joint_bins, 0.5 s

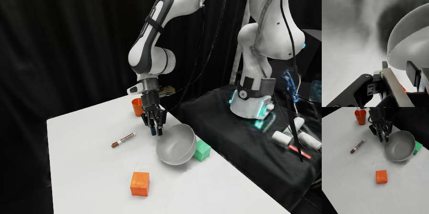R joints -14 20 -9 -135 58 133 -90, 463 -83 83, 15 57 -81, -35 79 50, 31. Camera 705 357 554, -43 -71 -56, -85 53 -2

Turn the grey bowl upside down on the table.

128 136 132 129 136 134 122 92
